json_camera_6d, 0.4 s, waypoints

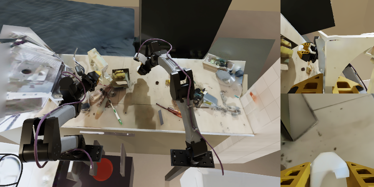R -1 -161 1085, -60 20 78, 36 -80 48, 39. L -211 -99 843, 59 -65 48, 25 -41 -88, 5. Camera 877, 1 -55 -84
{"right": {"position": [-0.001, -0.161, 1.085], "rotation": [-0.716, -0.565, -0.410, 0.359, -0.802, 0.478], "gripper": 0.039}, "left": {"position": [-0.211, -0.099, 0.843], "rotation": [-0.769, -0.634, 0.080, 0.250, -0.414, -0.875], "gripper": 0.005}}

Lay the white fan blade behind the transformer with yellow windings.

{"right": {"position": [-0.022, -0.199, 1.090], "rotation": [-0.619, -0.686, -0.383, 0.583, -0.728, 0.361], "gripper": 0.036}, "left": {"position": [-0.146, -0.094, 0.846], "rotation": [-0.590, -0.790, 0.168, 0.197, -0.343, -0.918], "gripper": 0.001}}
